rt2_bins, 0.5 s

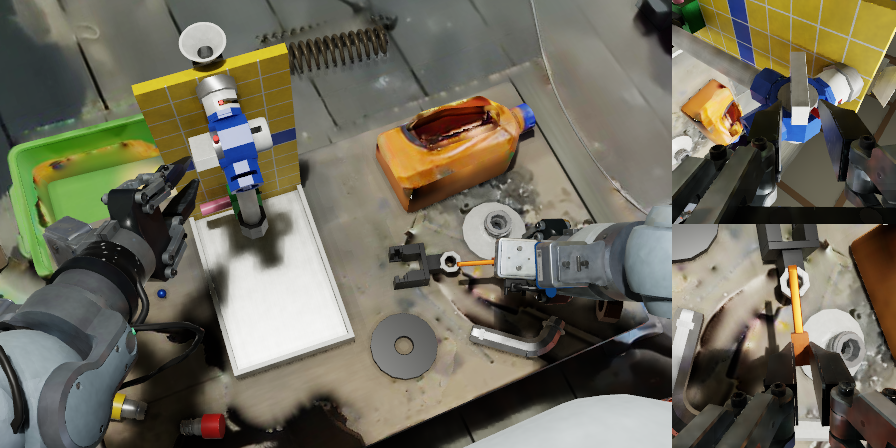R 316 -283 88, 42 16 -89, 87 -36 34, 11. L 458 32 311, 66 -55 -52, 60 -4 80, 24. Camera 100 30 984, 35 -15 -92, -39 -92 0

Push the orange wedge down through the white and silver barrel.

0 146 144 151 102 85 182 255 128 128 128 128 128 128 195
